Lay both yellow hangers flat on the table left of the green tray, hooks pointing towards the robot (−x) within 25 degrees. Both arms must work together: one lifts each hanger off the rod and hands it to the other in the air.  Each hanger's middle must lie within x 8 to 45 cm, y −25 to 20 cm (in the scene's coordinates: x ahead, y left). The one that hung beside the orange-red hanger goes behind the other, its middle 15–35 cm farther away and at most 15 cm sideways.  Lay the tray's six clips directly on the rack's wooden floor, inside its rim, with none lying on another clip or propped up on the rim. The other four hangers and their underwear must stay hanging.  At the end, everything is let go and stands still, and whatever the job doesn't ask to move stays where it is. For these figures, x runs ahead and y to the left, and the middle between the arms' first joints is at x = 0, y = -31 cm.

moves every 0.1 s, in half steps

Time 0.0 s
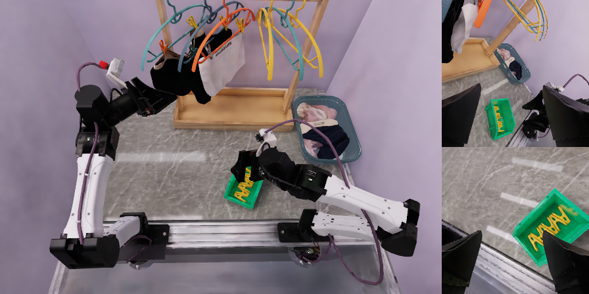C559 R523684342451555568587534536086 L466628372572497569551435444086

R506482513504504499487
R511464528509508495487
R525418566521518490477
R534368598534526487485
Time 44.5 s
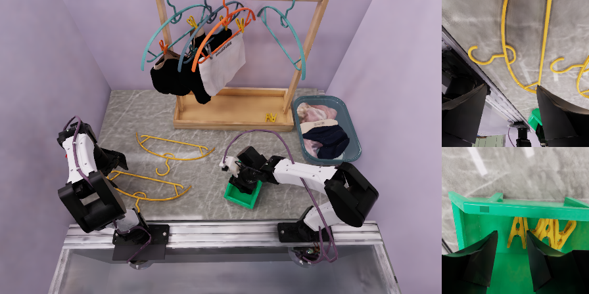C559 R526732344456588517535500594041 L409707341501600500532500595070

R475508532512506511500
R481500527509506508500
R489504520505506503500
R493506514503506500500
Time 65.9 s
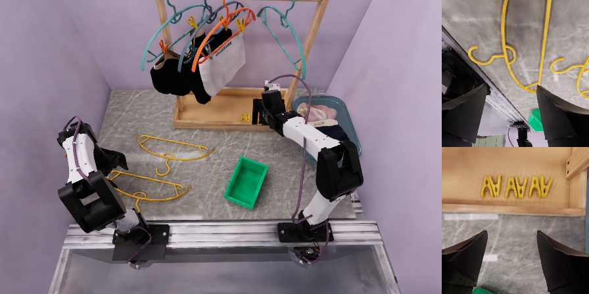C559 R550702409500564577600500500070 L409707341501600500532500595070

hold
hold
hold
hold
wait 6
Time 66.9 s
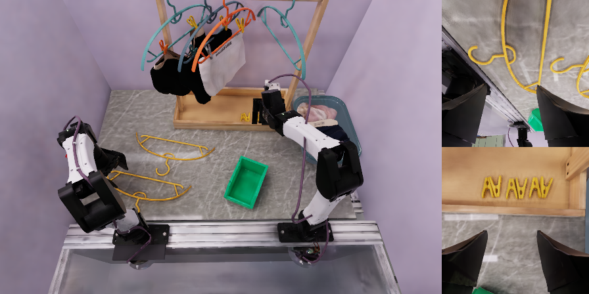C559 R550702410500564577600500500070 L409707341501600500532500595070

done
